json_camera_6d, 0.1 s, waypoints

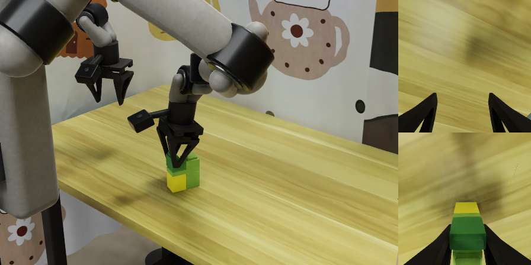R -54 57 1329, -16 92 36, -44 -39 81, 31. L -207 -78 1447, 1 91 42, -94 -14 31, 55. Camera 685, 0 -91 -42
{"right": {"position": [-0.054, 0.057, 1.329], "rotation": [-0.884, 0.030, -0.467, -0.441, -0.389, 0.809], "gripper": 0.031}, "left": {"position": [-0.207, -0.078, 1.447], "rotation": [-0.335, 0.398, -0.854, -0.942, -0.135, 0.307], "gripper": 0.055}}

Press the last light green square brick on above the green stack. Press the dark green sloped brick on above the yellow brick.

{"right": {"position": [-0.052, 0.066, 1.328], "rotation": [-0.887, 0.019, -0.460, -0.433, -0.379, 0.818], "gripper": 0.000}, "left": {"position": [-0.206, -0.078, 1.447], "rotation": [-0.333, 0.400, -0.854, -0.943, -0.135, 0.304], "gripper": 0.056}}
